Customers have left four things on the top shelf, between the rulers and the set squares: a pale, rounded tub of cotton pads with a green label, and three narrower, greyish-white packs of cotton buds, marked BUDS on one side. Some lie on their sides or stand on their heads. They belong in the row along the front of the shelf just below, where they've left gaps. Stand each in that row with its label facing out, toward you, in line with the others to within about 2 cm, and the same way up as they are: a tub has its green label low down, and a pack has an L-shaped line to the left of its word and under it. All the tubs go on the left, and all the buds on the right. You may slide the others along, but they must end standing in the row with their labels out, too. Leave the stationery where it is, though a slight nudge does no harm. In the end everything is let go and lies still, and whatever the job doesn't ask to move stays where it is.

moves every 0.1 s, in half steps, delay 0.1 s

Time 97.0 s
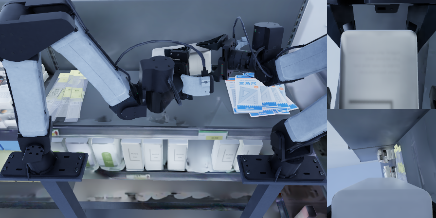C545 R527601408415518549513598486071 L521600399549505587515598486098

L508500517502498502500
L503500512
L501500510
L499500508
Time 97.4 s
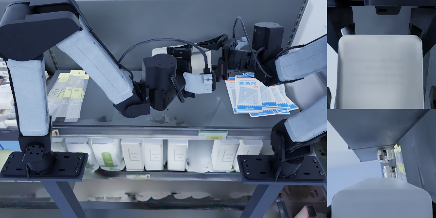C545 R527601408415518549513598486071 L522600400549505587516598486098

L497500508
L499500508
L499500508
L499500506
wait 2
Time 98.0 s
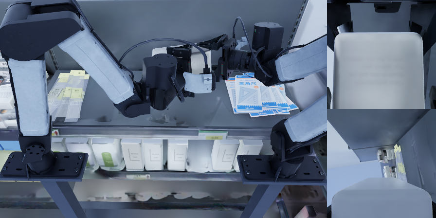C545 R527601408415518549513598486071 L522600401548505588515598486098

hold
hold
hold
L500500500500500500460
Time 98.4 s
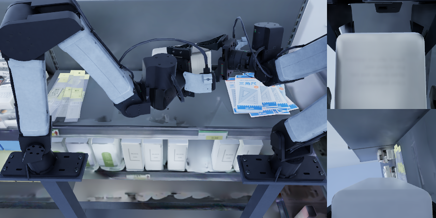C545 R527601408415518549513598486071 L522600401548505588515598487098

L500500500500500500460
L500500500500500500474
L500498500500500500482
L500498500500500500482
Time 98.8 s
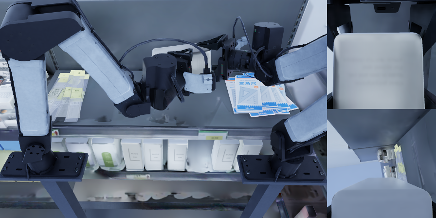C545 R527601408414518549513598486071 L522600401548505588514598487071

L500498500500500500482
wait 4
R500502500500500498528
R500502500500500498528
R500502500500500500521
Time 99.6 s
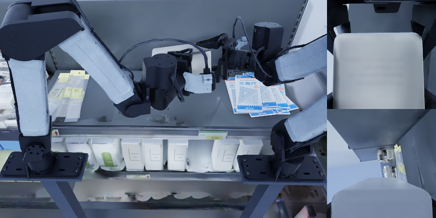C545 R527601408415518548513598486097 L522600401548505588514598487071

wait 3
R500504496498498500500
R497508492496496498500
R510510479494494499500
R525514466492492497500
R540506454494492499500
